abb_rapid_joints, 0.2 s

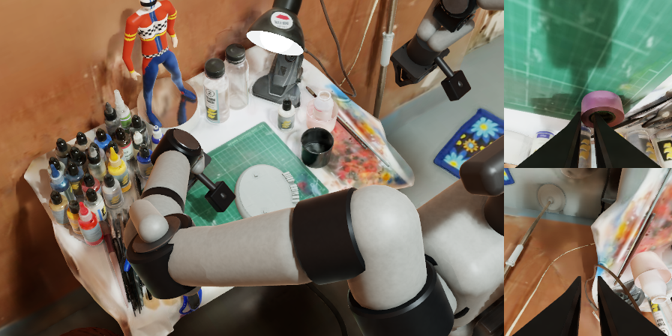R joints -66 70 -78 -95 -84 -45 -12, 399 -335 124, 25 3 -97, -11 99 0, 15. L joints -53 32 -70 -78 -59 -18 -54, 520 132 29, 31 10 -94, -33 94 -1, 12. Camera -152 451 1105, 46 -35 -81, -60 -80 0
T_ROB_R: MoveAbsJ [-66.4,69.8,-78.1,-94.8,-83.7,-45.1,-11.7], vmax, fine, tool0;
T_ROB_R: g_MoveTo 15.0;
T_ROB_L: MoveAbsJ [-52.8,32.1,-69.6,-77.6,-58.7,-17.8,-54.1], vmax, fine, tool0;
T_ROB_L: g_MoveTo 12.2;

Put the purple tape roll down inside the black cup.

T_ROB_R: MoveAbsJ [-66.4,69.8,-78.1,-94.7,-83.7,-45.2,-11.7], vmax, fine, tool0;
T_ROB_R: g_MoveTo 14.9;
T_ROB_L: MoveAbsJ [-53.8,33.0,-69.8,-79.2,-57.5,-17.8,-55.1], vmax, fine, tool0;
T_ROB_L: g_MoveTo 9.7;
